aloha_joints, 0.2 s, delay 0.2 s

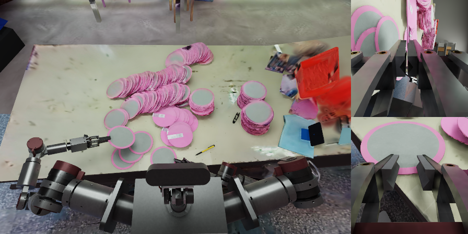R joints 112 -80 -140 -93 8 40 20, 275 22 19, 49 69 -54, 81 -58 -1, 25. L joints 88 54 -104 -72 -109 73 -1, 386 409 144, 36 -87 -34, 13 -32 94, 2. Camera -160 1 1267, 52 1 -85, -2 -100 -2
[1.539, 0.939, -1.816, -1.262, -1.905, 1.277, -0.024, 0.02, 1.953, -1.397, -2.446, -1.623, 0.143, 0.693, 0.354, 0.31]

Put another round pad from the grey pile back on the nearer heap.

[1.539, 0.939, -1.816, -1.262, -1.905, 1.277, -0.024, 0.00, 1.935, -1.390, -2.439, -1.650, 0.134, 0.718, 0.351, 0.32]
